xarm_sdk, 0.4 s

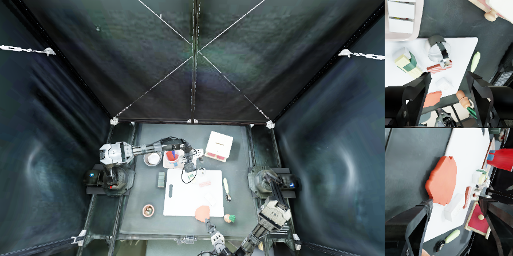R -233 -98 65, 68 48 -55, 44 33 83, 62. L 80 -40 139, -29 -45 -85, 19 -89 41, 50. Camera -169 8 1127, 44 -1 -90, 2 -100 2
right.set_servo_cartesian([-233.3, -98.1, 64.9, 123.4, 1.0, 125.7])
right.set_gripper_position(843)
left.set_servo_cartesian([80.4, -39.7, 139.0, 154.2, 19.9, 2.5])
left.set_gripper_position(676)

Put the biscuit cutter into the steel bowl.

right.set_servo_cartesian([-233.4, -98.1, 65.0, 123.4, 1.0, 125.7])
right.set_gripper_position(850)
left.set_servo_cartesian([71.5, -57.1, 130.1, 168.7, 20.3, 6.9])
left.set_gripper_position(655)
